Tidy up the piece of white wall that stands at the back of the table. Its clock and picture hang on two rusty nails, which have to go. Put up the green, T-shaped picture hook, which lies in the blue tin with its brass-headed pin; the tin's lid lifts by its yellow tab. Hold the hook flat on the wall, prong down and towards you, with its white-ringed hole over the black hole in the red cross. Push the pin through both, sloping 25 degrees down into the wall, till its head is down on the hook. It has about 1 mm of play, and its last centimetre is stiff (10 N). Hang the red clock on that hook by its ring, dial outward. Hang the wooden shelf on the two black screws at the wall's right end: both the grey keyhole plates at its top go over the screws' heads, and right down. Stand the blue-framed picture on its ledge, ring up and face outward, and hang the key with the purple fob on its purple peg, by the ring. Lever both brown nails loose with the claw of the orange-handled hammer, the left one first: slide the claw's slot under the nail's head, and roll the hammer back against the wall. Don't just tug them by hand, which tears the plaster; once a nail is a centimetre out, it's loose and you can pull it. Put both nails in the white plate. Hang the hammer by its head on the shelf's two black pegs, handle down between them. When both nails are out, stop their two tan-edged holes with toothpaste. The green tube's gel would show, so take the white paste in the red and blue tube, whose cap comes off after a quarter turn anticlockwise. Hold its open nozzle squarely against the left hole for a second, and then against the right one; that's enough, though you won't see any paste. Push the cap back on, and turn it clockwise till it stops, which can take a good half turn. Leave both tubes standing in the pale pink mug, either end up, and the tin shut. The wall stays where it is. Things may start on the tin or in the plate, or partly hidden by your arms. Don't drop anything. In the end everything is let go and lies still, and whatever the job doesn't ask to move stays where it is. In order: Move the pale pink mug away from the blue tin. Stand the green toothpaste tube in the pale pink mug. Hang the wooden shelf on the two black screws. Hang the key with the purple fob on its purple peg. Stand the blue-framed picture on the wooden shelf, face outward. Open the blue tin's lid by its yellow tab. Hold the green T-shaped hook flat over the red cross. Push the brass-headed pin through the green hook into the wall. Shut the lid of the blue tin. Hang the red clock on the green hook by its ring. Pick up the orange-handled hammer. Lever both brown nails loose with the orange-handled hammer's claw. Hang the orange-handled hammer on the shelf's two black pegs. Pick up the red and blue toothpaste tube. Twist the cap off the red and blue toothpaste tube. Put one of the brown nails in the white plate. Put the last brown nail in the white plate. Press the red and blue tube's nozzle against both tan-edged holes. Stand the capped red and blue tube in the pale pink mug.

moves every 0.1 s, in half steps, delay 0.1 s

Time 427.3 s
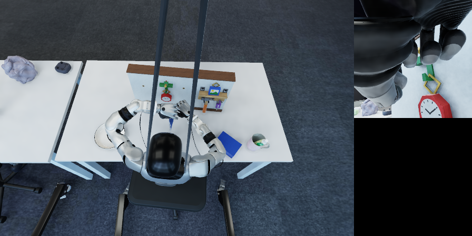C561 R498720385415551511460423549016e556719323 L497706363506599508599495488018e432687343

R495500492499490486490 L492506499499508516490
R500496498 L494502502
R502490502 L494500504
R502488502 L496500504
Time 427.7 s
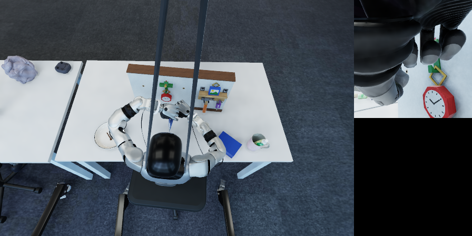C561 R497722384418557506452427549015e556718324 L496706363500600508599501483018e435685344

R502488502 L496500502
R502488502 L496500504
R502488502 L496500504
R502488502 L494500504
R502488502 L496500504
R502490502 L494500502
R500490502 L494500504
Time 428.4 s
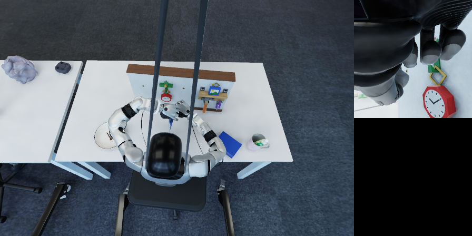C561 R498722384419558506452427549015e556718324 L497706363500600508599501483018e435685344

R500490502 L494500502
R500492502 L494500504
R500492502 L494500504
R500492502 L494500504
R500492502 L494500504
R500492502 L494500504
R500492502 L496500502
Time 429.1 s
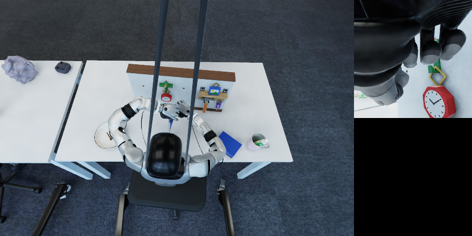C561 R498722384419558506452427549015e556718324 L496706363501600508599501483018e435685344

R500492500 L496500502
R500494500 L496502502
R500494502 L496502502
R500494502 L496502502
R500494500 L496502502
R500494500 L496502502
R500494500500496498490 L498502502501502510490
R502496500499494492490 L498502502501506516490
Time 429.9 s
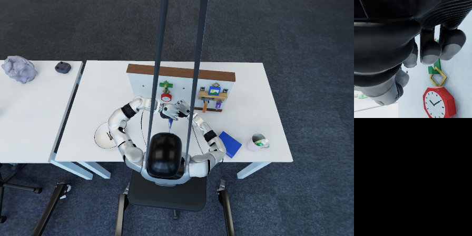C561 R497721384418557506452427548015e556717324 L496706363500600508599501483018e436685345

R502498500499494492490 L498506502501504516490
R500502498500496494490 L496510500501502510490
L496508500
L496508502
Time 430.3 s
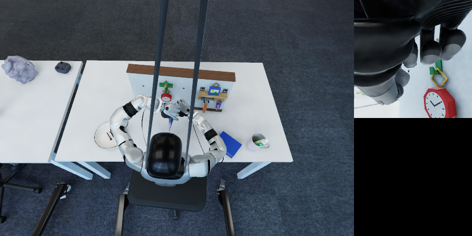C561 R498721384420560504448429547014e556716325 L497705363496600508598506481018e437683345

L496508500
L496508502
L496506502
L496506502
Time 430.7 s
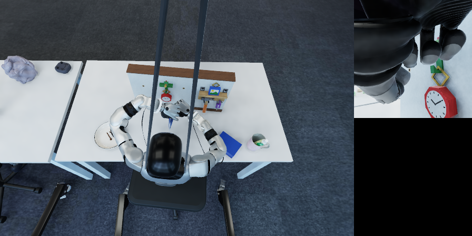C561 R497721384421561503447429547012e556716325 L497705363495599509598506480018e437683345

R500496502 L498506502
R500496502 L498508502
R500496502 L496508502
R500496502 L496508502
